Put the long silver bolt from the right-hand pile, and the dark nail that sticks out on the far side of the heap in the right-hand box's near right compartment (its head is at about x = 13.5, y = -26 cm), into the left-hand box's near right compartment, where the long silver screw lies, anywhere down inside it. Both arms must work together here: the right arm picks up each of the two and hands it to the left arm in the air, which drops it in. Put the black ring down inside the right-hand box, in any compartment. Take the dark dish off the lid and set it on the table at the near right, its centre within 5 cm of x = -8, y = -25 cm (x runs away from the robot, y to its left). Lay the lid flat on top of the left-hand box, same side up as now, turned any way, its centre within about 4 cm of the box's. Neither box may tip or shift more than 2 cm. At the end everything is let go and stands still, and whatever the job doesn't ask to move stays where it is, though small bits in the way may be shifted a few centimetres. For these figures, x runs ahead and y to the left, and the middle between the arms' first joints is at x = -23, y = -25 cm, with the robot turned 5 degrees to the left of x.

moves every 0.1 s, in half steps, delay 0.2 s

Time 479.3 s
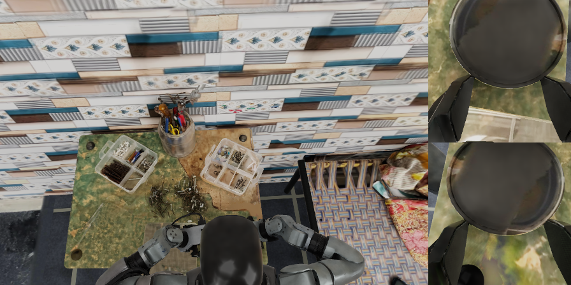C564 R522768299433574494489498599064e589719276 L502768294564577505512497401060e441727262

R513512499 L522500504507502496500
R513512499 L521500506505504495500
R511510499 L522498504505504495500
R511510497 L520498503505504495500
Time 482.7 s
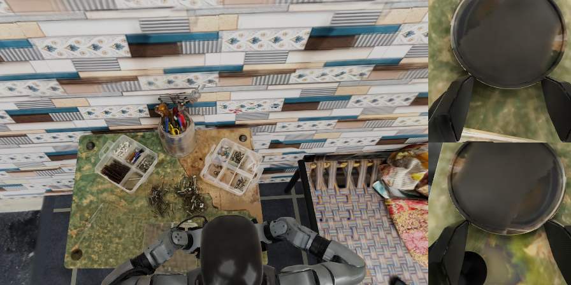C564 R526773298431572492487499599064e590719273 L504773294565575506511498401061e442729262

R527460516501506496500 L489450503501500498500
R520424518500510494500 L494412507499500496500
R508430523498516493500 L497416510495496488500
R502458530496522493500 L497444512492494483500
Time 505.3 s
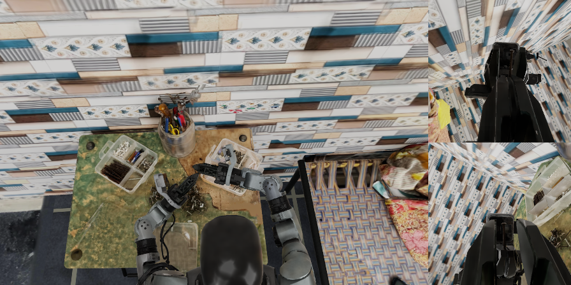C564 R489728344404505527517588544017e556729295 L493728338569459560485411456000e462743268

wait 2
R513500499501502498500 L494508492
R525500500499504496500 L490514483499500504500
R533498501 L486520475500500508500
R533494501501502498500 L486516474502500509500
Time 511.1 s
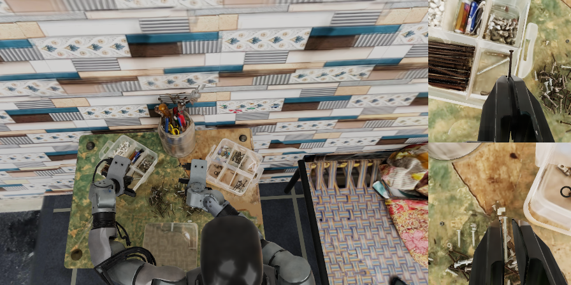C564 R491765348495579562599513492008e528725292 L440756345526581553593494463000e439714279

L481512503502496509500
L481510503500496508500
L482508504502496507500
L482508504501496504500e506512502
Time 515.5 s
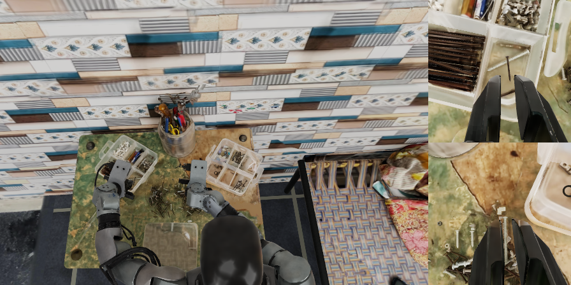C564 R491767348495579562599513492008e528725292 L436766346520582554594500465012e442719280

R500512500
R501512498500498500500
R500508500
R498508499
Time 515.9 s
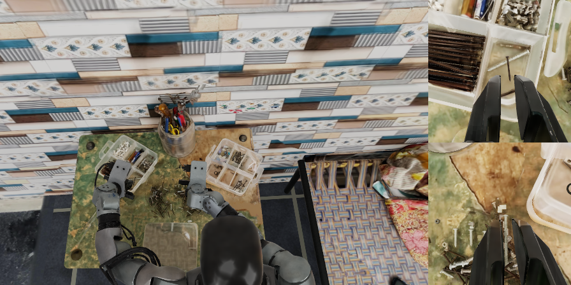C564 R490769348494579561599513493008e528725291 L436766346520582554594500465012e442719280

R501508502
R502512501
R502512501
R502510501
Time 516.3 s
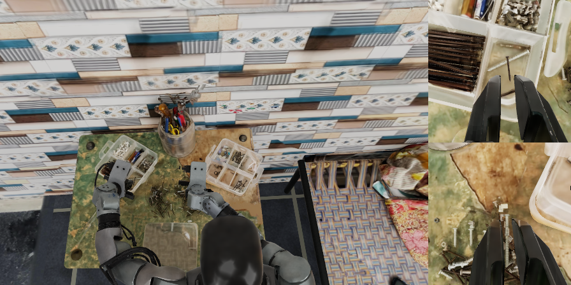C564 R490770348493578562599513495008e528725291 L436766346520582554594500465012e442719280

R498508499
R498508501
R498510499
R498508499
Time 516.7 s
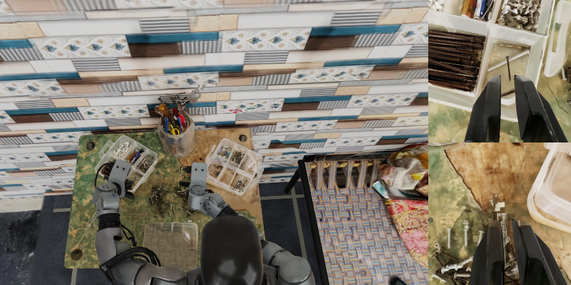C564 R491772348493579562599513494008e528725291 L436766346520582554594500465012e442719280

R499508498
R499510498
R498506499
R498504499
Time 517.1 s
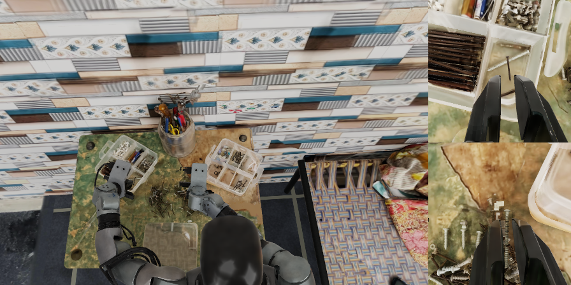C564 R491773348493578562599513494008e528725291 L436766346520582554594500465012e442719280

R496500499500500500492
R498500499500500500492
hold
hold
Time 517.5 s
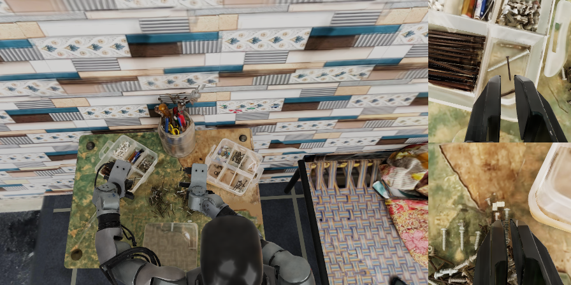C564 R491774348494578562599513494005e528725291 L436766346520582554594500465012e442719280

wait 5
R498498501502498499496
R498498506507498498496
R500496508509500498496
R500496508508500500496
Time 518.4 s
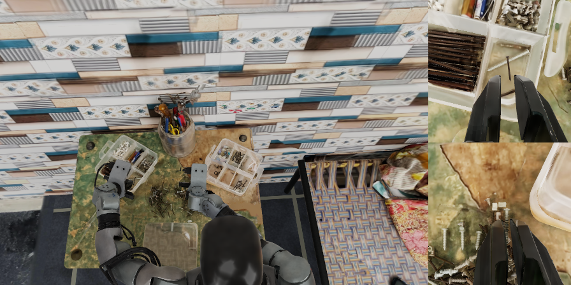C564 R490774348494578562599513494005e527725291 L436766346520582554594500465012e442719280

R500496508508500500496
R502498509508500500496
R504496509511502499496
R503500505506502500496
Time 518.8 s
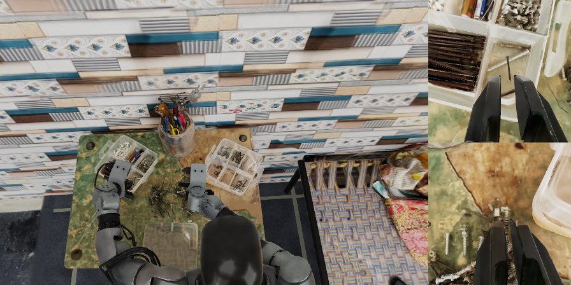C564 R490773350493575566599513496005e527725291 L436766346520582554594500465012e442719280

R503500505506502500496
R502500507506500500496
R502498509509500498496
R503500505506500500496
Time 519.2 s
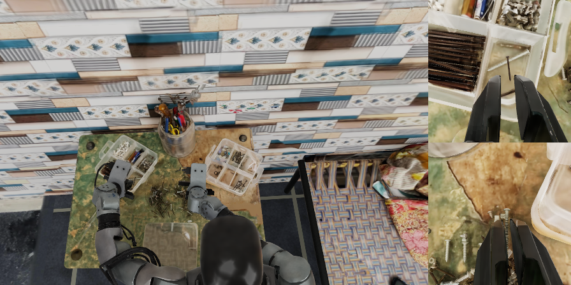C564 R490772351494572569599513496005e527725291 L436766346520582554594500465012e442719280

hold
hold
R501498502
hold
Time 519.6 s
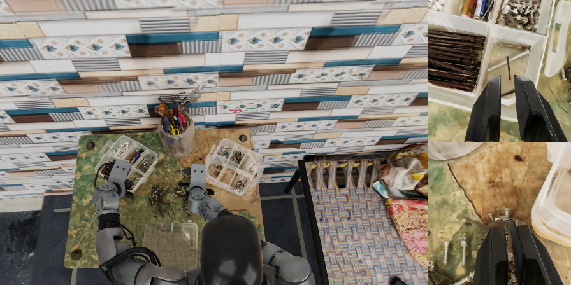C564 R490772351494570571599513496005e527725290 L436766346520582554594500465012e442719280

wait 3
R502472501 L504460499499500498500
R502444499 L507418498499500496500
R497424495499498502496 L529416493501502480500
R494420492498494506496 L551442489502502463500
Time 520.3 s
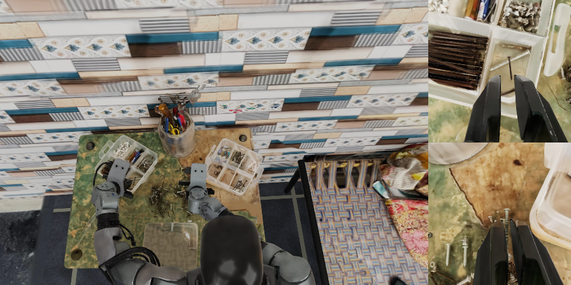C564 R491768352495569572599512495005e528726290 L435759346519582554594501466012e441717280

R496438493498490514496 L553468489503502459500
R498454491499486520496 L544480489502500463500
R496464491498484524496 L538486491503500468500
R494474492497488518496 L526492495502500478500
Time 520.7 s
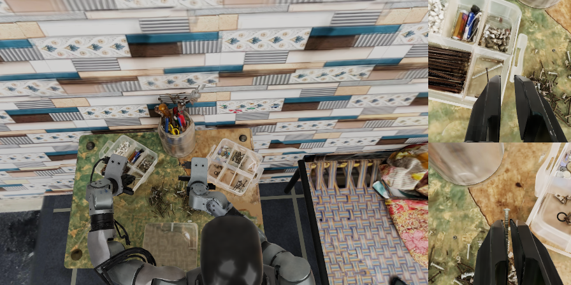C564 R491758351489568572599517499005e531728291 L442751344533576555592485465012e439714278

R493476494497486520496 L529494493502500478500
R496480493498484524496 L535494493501500473500
R498476493499482529496 L539490492502502469500
R493480494499488520496 L528492495502502478500
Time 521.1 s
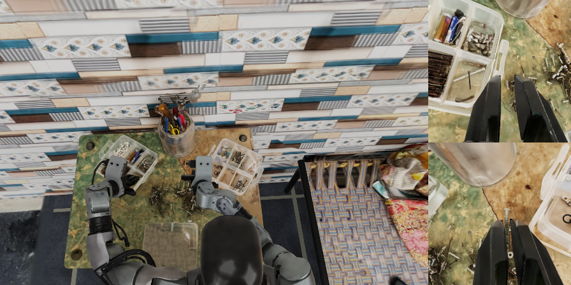C564 R491753350476567571596528507005e535730290 L446749343543570557590473466012e439715277

R493480494497488520496 L529492493502502478500
R496480493496486522496 L533492492501500473500
R496474493497482526496 L540490490502500469500
R496482493499488520496 L529492493502500478500
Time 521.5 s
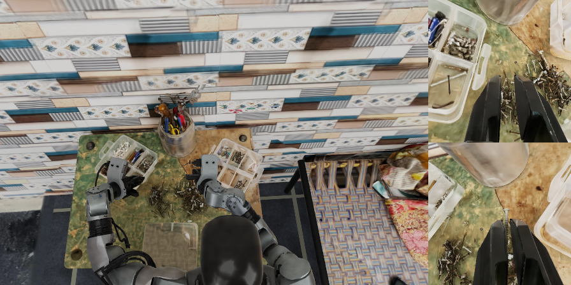C564 R490750350463563568591539514005e539732290 L450748342552563558585461465012e439716276

R496482493499488520496 L529490493502502478500
R498480493498486524496 L531490494503502474500
R500474494497482528496 L538490490502502469500
R497480495497488520496 L527492493502500478500
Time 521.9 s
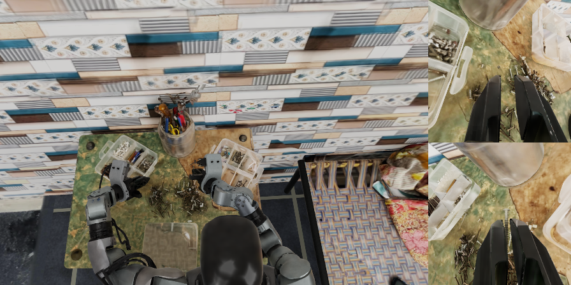C564 R490747349448557564583551522005e543733290 L455746341561553559578449465012e439719274

R498480493497488520496e505502497 L527490493502500478500
R498476493498486524496 L531490492501500473500
R500472494499484529496 L538490490502502469500
R499480496499488518496 L527492493501502480500
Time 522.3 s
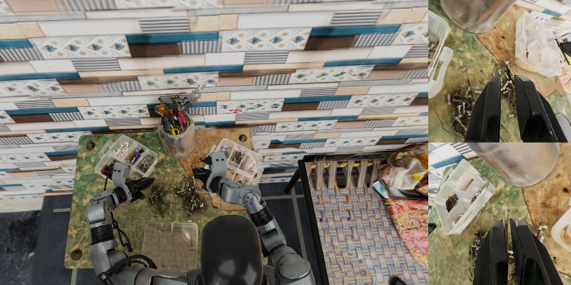C564 R489744348436551558574561528005e546733290 L459744340567544560571439464012e440722273

R500480494497488520496 L527490493501502480500e513524497
R500478494498486524496 L531490492501502473500e516528496
R502474494497484528496 L534490488502500469500
R501484496497490520496 L522494489501500482500
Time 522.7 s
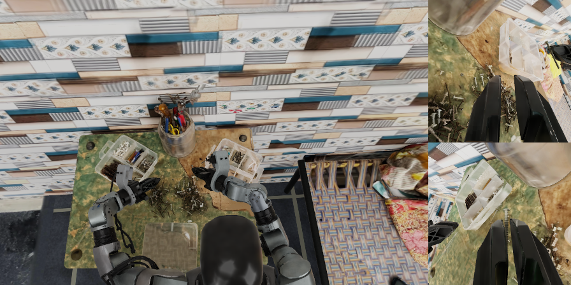C564 R489740347427542553564569534005e548733291 L464742340573533560561430463012e442725272

R502482494497488520496 L525490490501502480500
R502476494496486524496 L529488491502502476500
R503474495495484528496 L536488489503502468500
R501478498496490522496 L527490491502502478500
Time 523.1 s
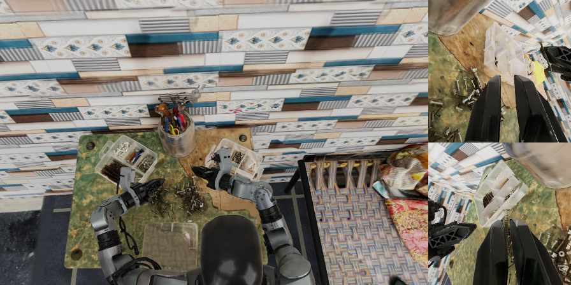C564 R489738346419535548555575538005e550733291 L467741339576524561554425463012e444728271

R501476498498488522496 L525490490501502480500
R503472497498486524496 L530490487500502475500
R505468497499484527496 L537488487502502469500
R502474499499490520496 L525490490502502478500
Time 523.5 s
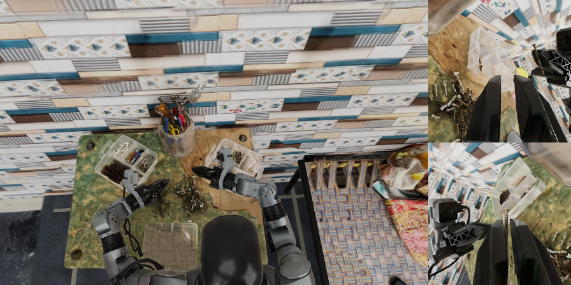C564 R489735345412526540542581541005e552732292 L471740338578513561544419462012e446732270

R502474499498490522496 L525490490502502478500
R504472499498488524496 L530490487502502476500
R506468500497486528496 L537488485502502469500
R506478502499490518496 L525490490501502480500
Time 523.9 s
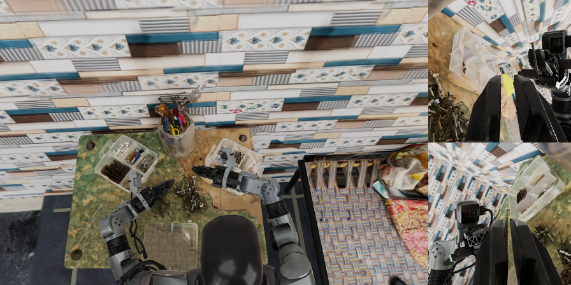C564 R489731343406513531526586544005e554731293 L476738337579500561530413461012e450736269

R503486503499496510496 L525488490501502480500
R505490505 L528490489502502478500
R504488507 L532488488503502474500
R504488507 L528490489502502478500
